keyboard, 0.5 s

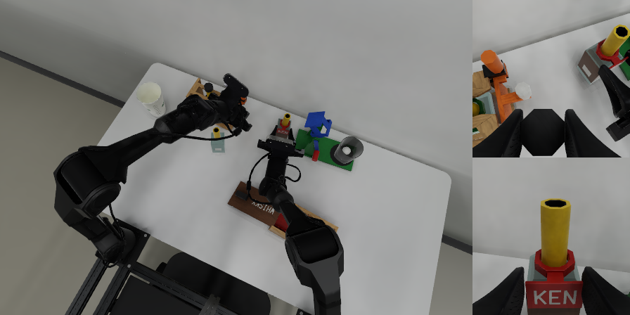R 155 778 375, 24 20 95, 97 -1 -24, 41. L 15 674 389, 45 77 45, 71 0 -70, 27. Camera 869, 0 94 34, 100 0 0

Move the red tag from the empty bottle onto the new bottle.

R> a1 r3 s1 z17 L> x27
